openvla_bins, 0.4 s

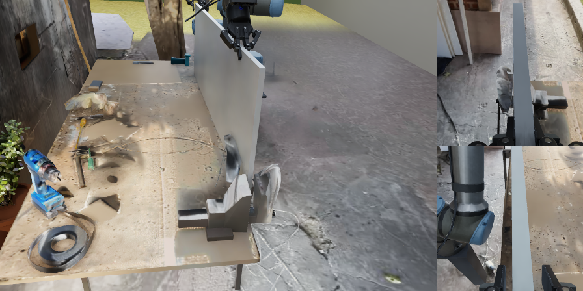R -123 -790 2013, 9 97 -21, -98 5 -19, 40. L 78 -283 1096, 10 96 -27, -98 5 -18, 18. Camera 804, 6 -85 -53

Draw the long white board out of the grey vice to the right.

128 127 129 128 128 128 115 127 127 129 128 128 128 0
